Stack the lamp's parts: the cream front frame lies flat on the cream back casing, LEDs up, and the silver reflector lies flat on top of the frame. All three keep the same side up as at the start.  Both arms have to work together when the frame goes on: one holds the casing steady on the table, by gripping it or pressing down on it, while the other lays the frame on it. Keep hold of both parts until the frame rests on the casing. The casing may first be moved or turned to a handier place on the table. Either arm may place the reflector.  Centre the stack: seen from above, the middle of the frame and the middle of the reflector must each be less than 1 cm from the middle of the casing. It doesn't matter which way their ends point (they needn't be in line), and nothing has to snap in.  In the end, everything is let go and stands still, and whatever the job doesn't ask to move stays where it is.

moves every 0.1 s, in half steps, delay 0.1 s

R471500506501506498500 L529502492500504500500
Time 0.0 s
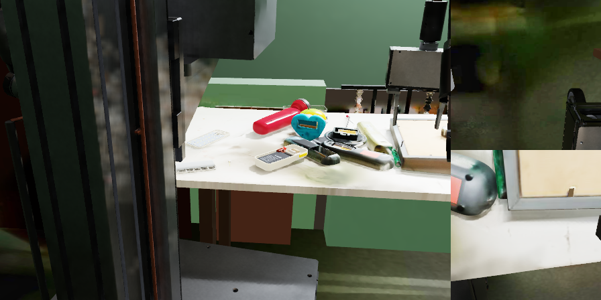C522 R611585490500600499596500472082e602571427 L411579562503600503597498476082e388564498

R438504506501514498500 L559508482499508502500
R399510514504520495500 L594516471499516502500
R377514517507524490500 L617522465499520502500
R365516516514524485500 L623528463497520500500
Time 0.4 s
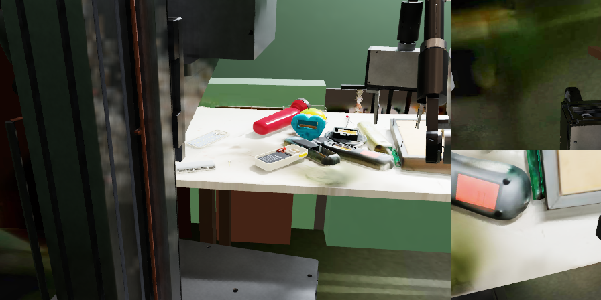C522 R591586494507600504589496455082e588573426 L431581557502600503593499464082e396564496

R366518512519526482500 L623532463497520500500
R365520506525524476500 L623534463499520502495
R364520500532522471500 L622536462499520502495
R363522492538522466500 L623536460496520502500
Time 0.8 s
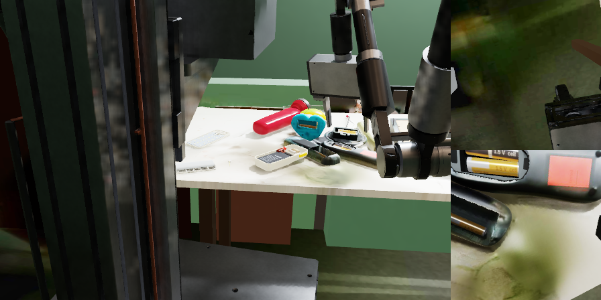C522 R565590497530593523576491436082e569577418 L456588550502600501587499451077e408563495

R364520488542522464500 L622536462496518502500
R369518474550518460500e451504438 L622532462499518502500e538482513
R374514465554516458500e456500452 L622528462499520502500e533476523
R405508461542510464500 L592520471500516503500
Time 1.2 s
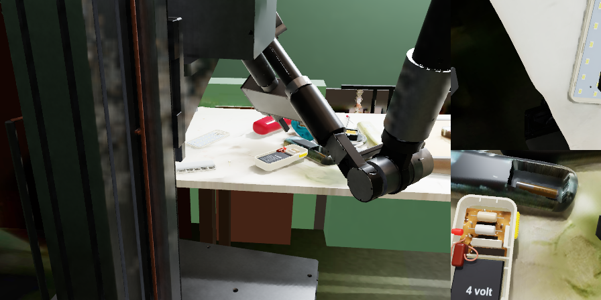C522 R540594493559566546563497423082e558578407 L481594543500600500580500440077e417560495

R432502464532506474500 L570510477499512502500
R467500477516504489500 L539508485499506502500e510488513
R487500490 L512504494e495494514
R498500496 L498504499
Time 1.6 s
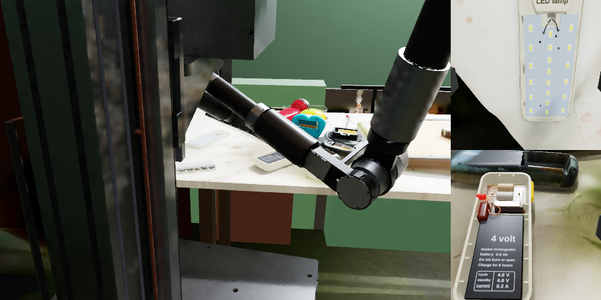C522 R534594490565556551562499421082e554577403 L488595541500600500578500437077e420558497

R498500496 L501504496
R496498495 L501504496
R496500495 L502504497
R498500496 L501506496
R498498496 L501504496
R498498496 L501504496
R498500496 L502506497
R498500496 L502506497
R498498496 L501504496
R498498496 L501504496
R496500495 L501506496
R496500495 L501506496
R498500496 L501504496
R498498496
R498498496
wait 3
R482514501 L508524483
R465526506 L515548466498498499500
R467534507 L514558468
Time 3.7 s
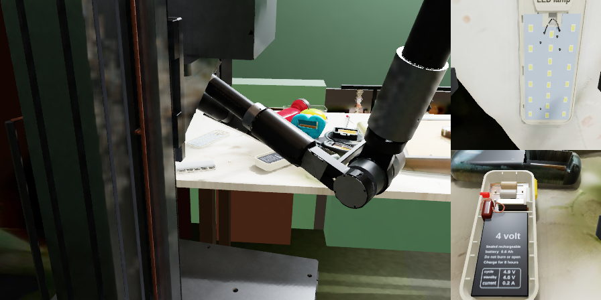C522 R530598491566556551561500421082e552577403 L490601537501600500578499438077e418559497

R475536506e471492486 L508558479500498500500e470510503
R488530503e476494479 L502544487e467502517
R495524496 L494532498
R498510499 L497516500
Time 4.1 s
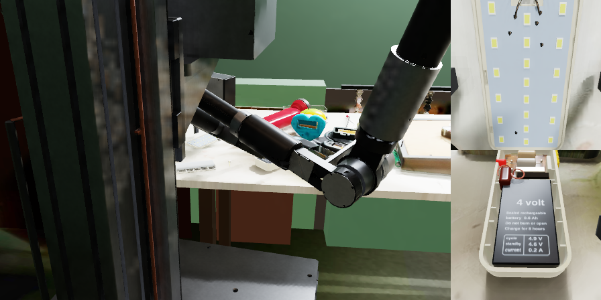C522 R527603491565556551562500421082e548576402 L491609535501600500579499439077e416561496

hold
hold
hold
R500514497 L499508502500500500494
R499528494501502498500 L497514500500500500494
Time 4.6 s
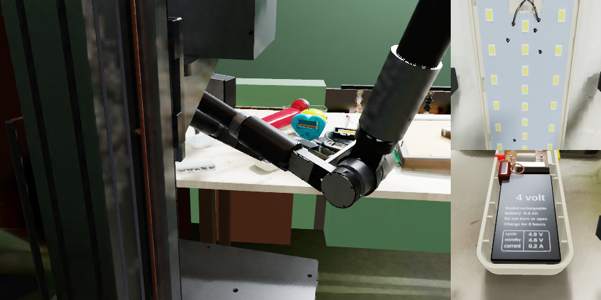C522 R527605491566556551561500421082e548576401 L491610535501600500579499439072e415561496

R500528497501502498492 L497510500500500500471
R498524499500500500492 L497506500500500500472e489494514
R500516500500500500467e490496483 L500502500500500500490e490492517
R501508498498500499469e487496480 L499500502502502501490
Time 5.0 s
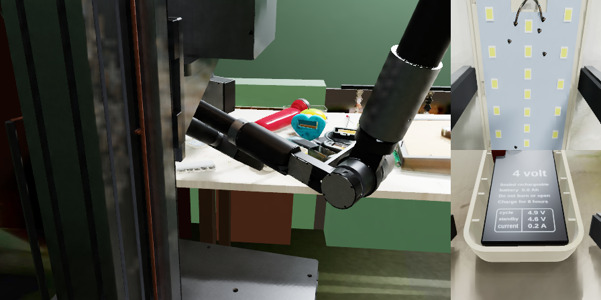C522 R527609491566555551561500421055e548576400 L491611535501600500579499439055e414561497

R500504497499500502489 L500486500500500500490
R498502499500500500489 L500474500
R487492500499496502489 L500466500500510500490
R474480501498492503490 L502462501500522500490
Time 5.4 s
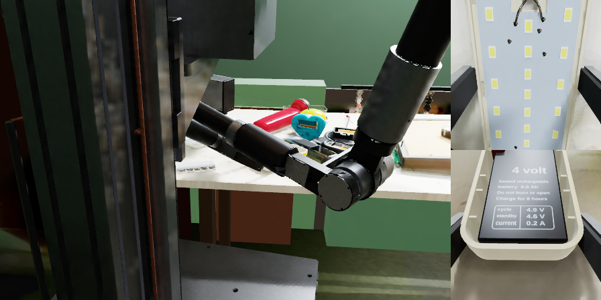C522 R525608491565556551562499422055e548576398 L490606534500600499576500435055e413559500

R460480517494468505490 L502464501500530500490
R448482536492448507490e536510479 L503468500500532500490
R455490543498444503490e550514480 L508476493501534498490
R456498545500444503490 L512482487501534498490
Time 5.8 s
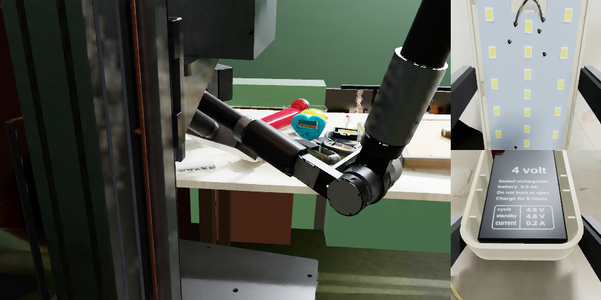C522 R515605497543561567584500446055e554577397 L491601533500600499560499420055e414557503

R458506546504442498490 L514490481502534501490
R461508551511442496490 L518494479502534501490
R477518538508466496490e538504489 L518494479500534500490
R491524526505488496490e492498474 L516494479500536500490
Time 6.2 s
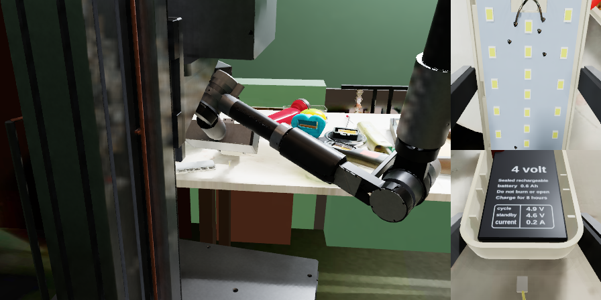C522 R507607508517556581598500480055e566579397 L494599529500600500537500407055e415555505

R492524507 L516498479500536500490e513502492
R498514499 L518500479500534500490e518504486
R501508498e484496478 L519502474500534500490
Re479496472 L518502476500534500490
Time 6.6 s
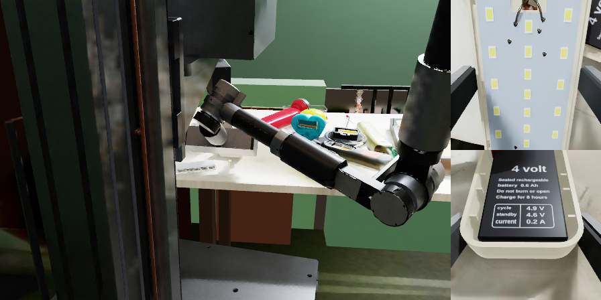C522 R505609509515555582598500482055e565579394 L498598525500600500511500401055e417554505

R501504498 L512504484500526500490
L508508493500518500490e510510483
L502506497500510500490e510512480
Re493498490 L502502494
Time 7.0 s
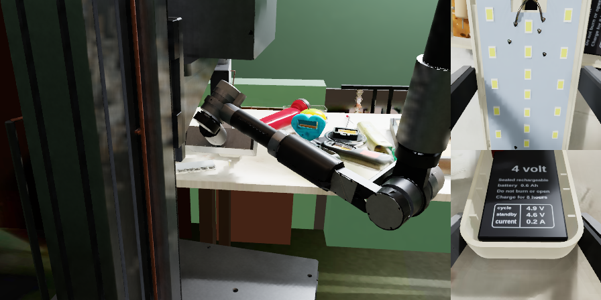C522 R505609509515555582598500482055e562579391 L500600522500600500495500400055e418554504

Re493498490
R501504498
hold
hold
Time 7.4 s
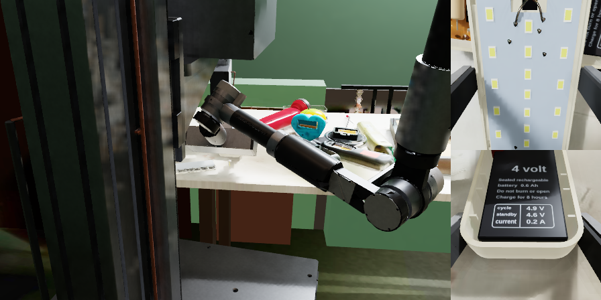C522 R505609509515555582598500482055e562579390 L500600522500600500495500400055e420554503

L516506495
L533510493500498500490
L533514493
L530516493500498500490e528504476
L519516494e521508476
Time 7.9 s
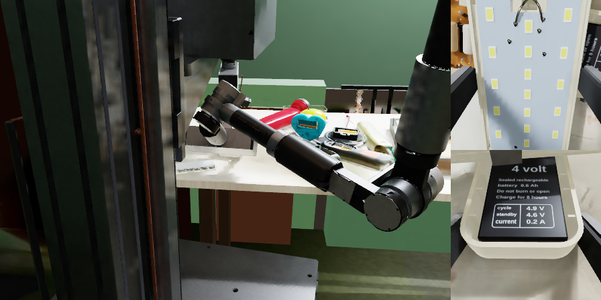C522 R505609509515555582598500482055e562579390 L507603521500600500497500400055e423554501

L510514493
L501512498
L500512500
L500510500
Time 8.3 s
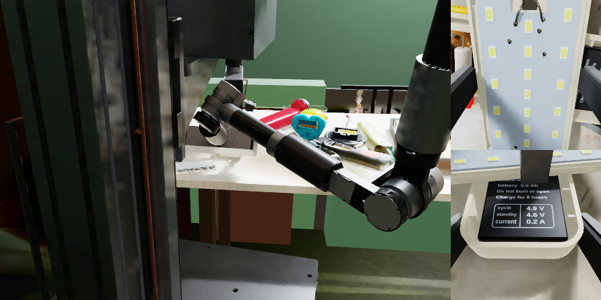C522 R505609509515555582598500482055e562579390 L508605520501600500497500400055e425555498

L500508500
L500506500e502508487
Le502508487
hold
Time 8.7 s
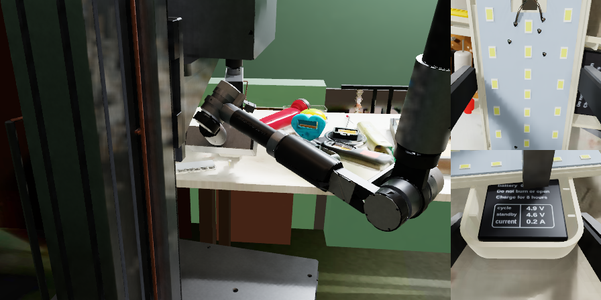C522 R505609509515555582598500482055e562579390 L508605521501600500497500400055e426556498

hold
hold
L500498500500498500514
L500494500500498500513
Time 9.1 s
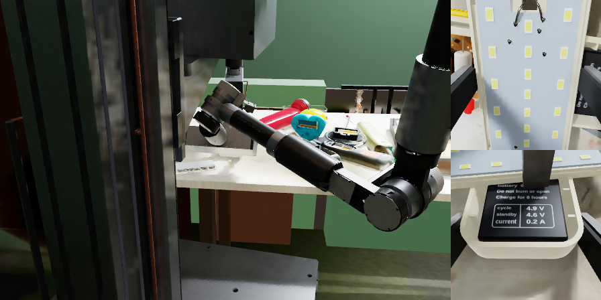C522 R505609509515555582598500482055e561579390 L508605520501600500497500400062e426556497

R500500497500500500514 L498494499500500500505
R500498497500500500513e488496486 L500494500
R501498498500500500506e486496485 L496472502
R501498498 L493448502
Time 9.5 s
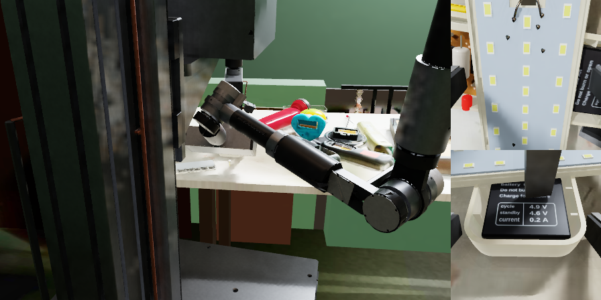C522 R505609509515555582598500482068e561578388 L507604520500600500497500400067e425556497

R500474483 L457438500500490500500
R500452467 L423436499500482500500
R544446471488500503500 L411452475500478500500
R591448479475502506500 L412464451501476498500
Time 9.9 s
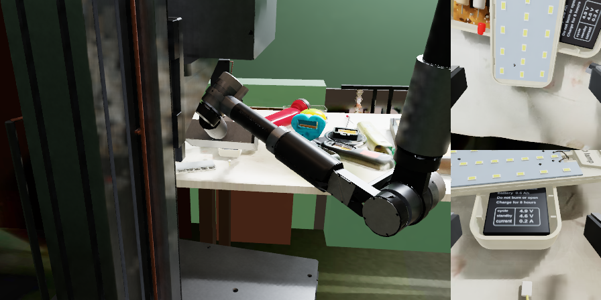C522 R508602503514560579599500483068e560578387 L494590519500600500509500400067e421559496

R619454492457504510507 L433476422498478499500
R622462497442504514507 L453484402498478499500
R624456506441506515506 L479492414500482500500
R621454506441506515500 L496498432500488500500
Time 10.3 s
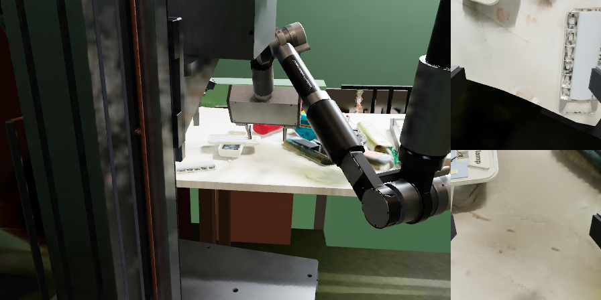C522 R538593500509590543598499480078e560577403 L483586500500600500526501404067e416566486

R618452509441506515500 L502498464
R617452511439506514500 L501500488
R594460511454504511500e558468649
R570468513468504509500e564472604
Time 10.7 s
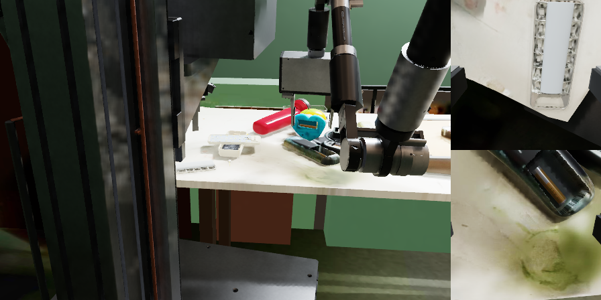C522 R557585501501600508597501478078e561573427 L483587497499600500527501404067e417568482

R541486506483502502500
R512494507
hold
hold
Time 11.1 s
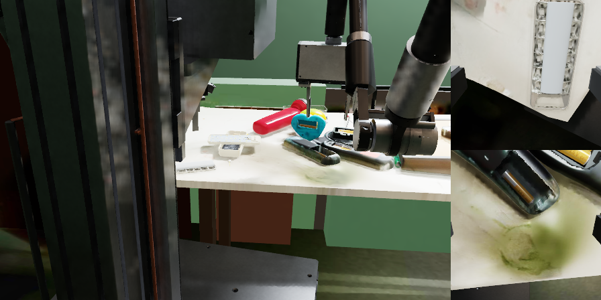C522 R562584501500600501597500476078e567570437 L483587497499600500527501404067e416569481

hold
L496526482
L493554462500502500500
L490568460499504502500
L491572468499504502500
L493566480e473524450
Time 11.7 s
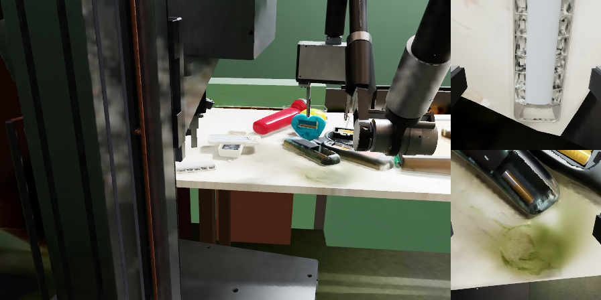C522 R562584501500600501597500476078e567570437 L482600490500600501526501403067e410573475

L492560487e481522443
L498542489
L498528496
L498512499
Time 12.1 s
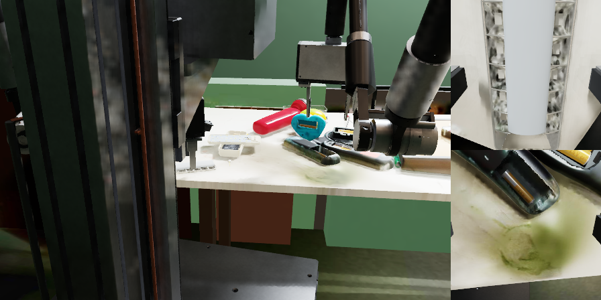C522 R562584501500600501597500476078e567570437 L482608489500600500525500403067e407575469

Le503504482
Le505504484
hold
hold
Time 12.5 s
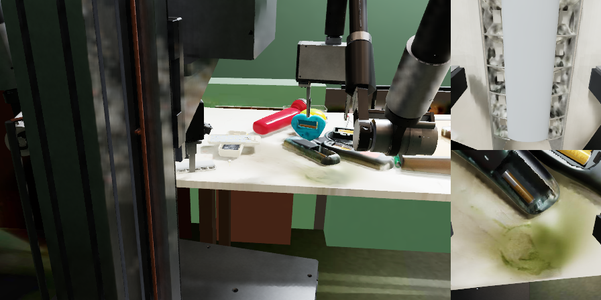C522 R562584501500600501597500476078e567570437 L482608489500600500525500403067e409575468

hold
L514450498
L529402494500496500500
L528430499
L513480500
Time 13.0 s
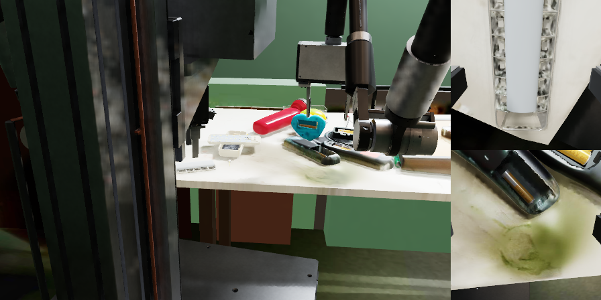C522 R562584501500600501597500476078e567570437 L486596488500600500527500404067e414573468

hold
hold
L486522502500502500500
L475542504500504500500
L476550502
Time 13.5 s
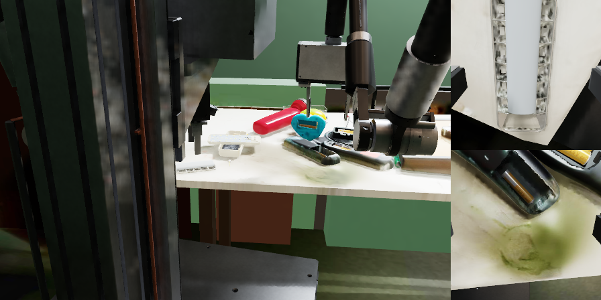C522 R562584501500600501597500476078e567570437 L483600488500600501526501403067e413574468

L484550501500504500500e469514474
L490538500e484510468
L495526496
L498512499
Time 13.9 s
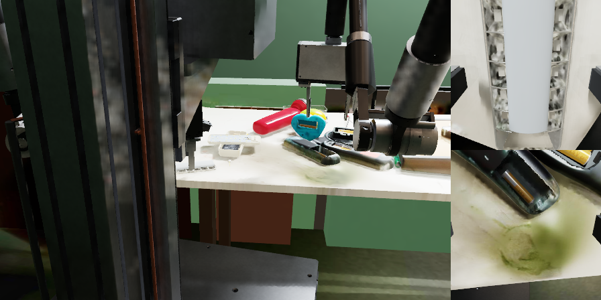C522 R562584501500600501597500476078e567570437 L481608488501600500524500403067e408576464

hold
hold
hold
L502506501
L502514501
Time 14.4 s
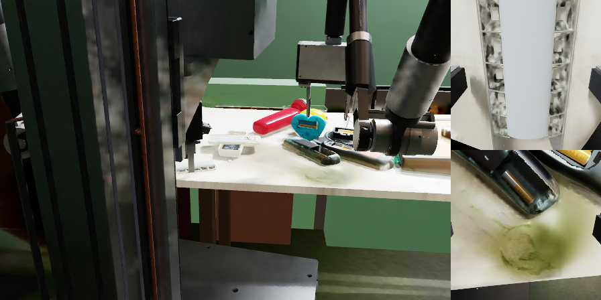C522 R562584501500600501597500476078e567570437 L481609489501600500524500403067e407576463

L500512500500500500472
L500506500500500500472e508502476
L500502500500500500493e510502477
L500502497497498500495
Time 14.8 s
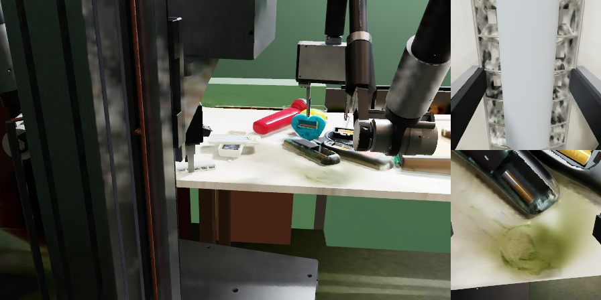C522 R562584501500600501597500476078e567570437 L482610489501600501524501403045e408576462

L504476505500500500495
L510448510500504500494
L537442541500514500504
L563442570501522498500
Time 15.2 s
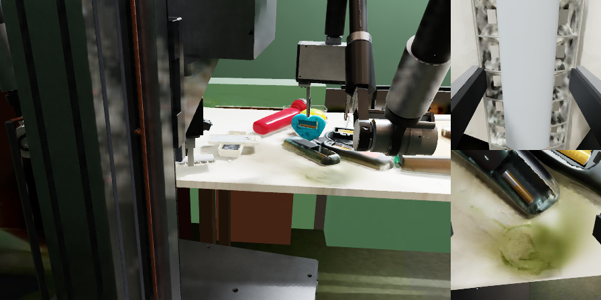C522 R562584501500600501597500476078e567570437 L484603492500600499519499402045e414573466

L573452585501524498500
L577462588501524498500
L577478591502522501500
L577490593502518501500e543432595
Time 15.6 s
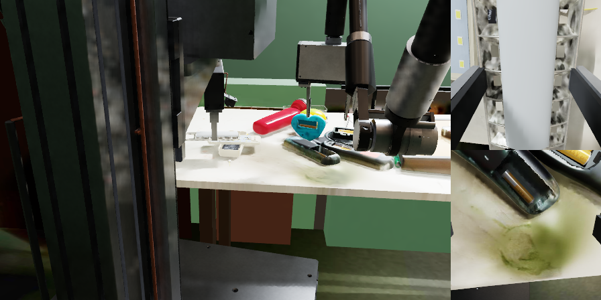C522 R562584501500600501597500476078e567570437 L500596509500600499500499400045e426564481

L559506572500508500500e522448577
L537518553
L518514523
L504502505
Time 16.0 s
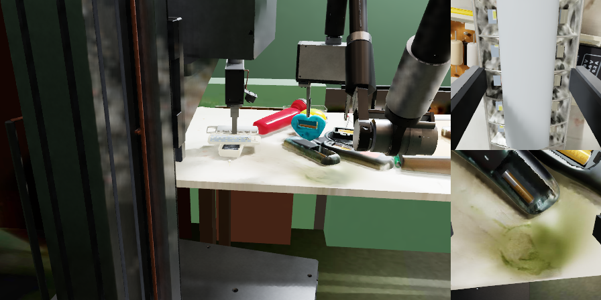C522 R562584501500600501597500476078e567570437 L509599521500600499497499400045e431556492

hold
hold
L502506501
L502514501500502500500
L500516500
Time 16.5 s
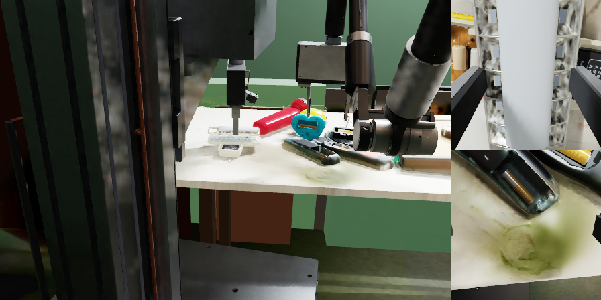C522 R562584501500600501597500476078e567570437 L510600521500600499497500400045e431555493

L500516500e486496519
L500510500e486494522
L498506503
L499508502
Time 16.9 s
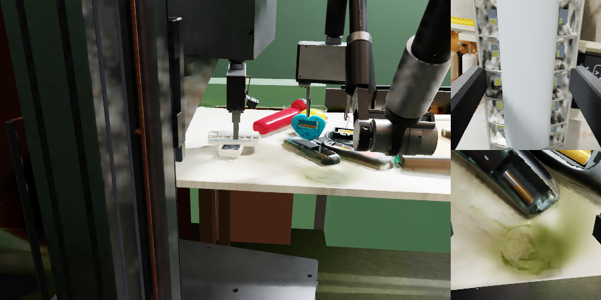C522 R562584501500600501597500476078e567570437 L510602520500600499496499400045e430555495

L500510500
L500510500
L500510500
L500506500e493498510
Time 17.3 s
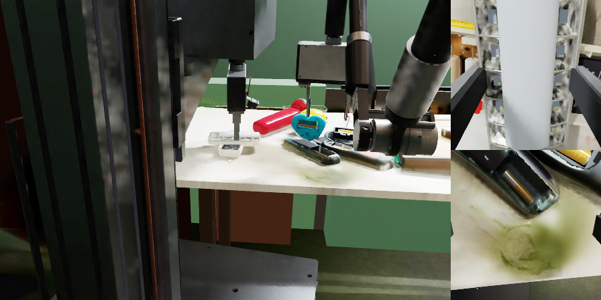C522 R562584501500600501597500476078e567570437 L510603521501600499496499400045e429555495

Le493498510
hold
hold
hold
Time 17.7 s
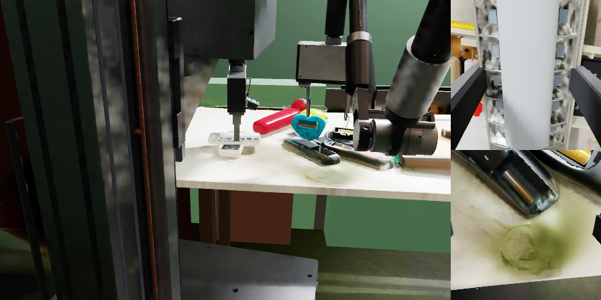C522 R562584501500600501597500476078e567570437 L510603521501600500496500400045e429555496

L500500500500502500514
L500498500500502500507
L497496500
L500494500
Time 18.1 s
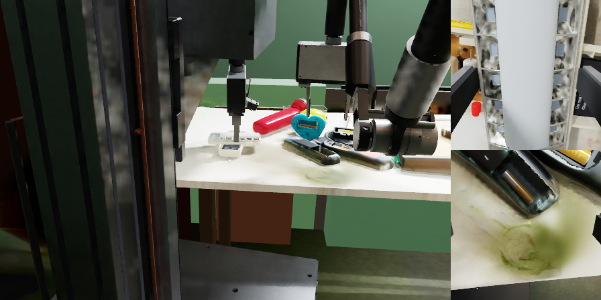C522 R562584501500600501597500476078e567570437 L509604521500600499496499400052e429554497

L503470500500500500516
L507444500500500500516
L530418500501500498517
L547402501501500498512
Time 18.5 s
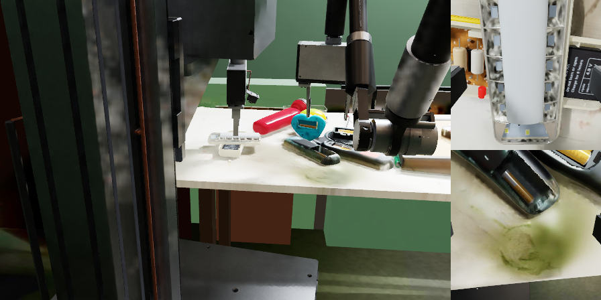C522 R562584501500600501597500476078e567570437 L513591520499600500495500400078e433549499

L550420500e546442529
L544446501e531444536
L522474504
L507490500
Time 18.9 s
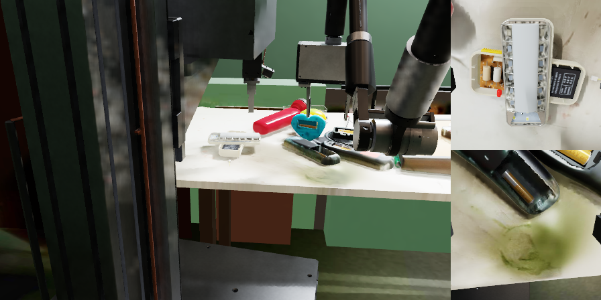C522 R562584501500600501597500476078e567570437 L520581521501600500495500400080e440542503

hold
hold
hold
hold
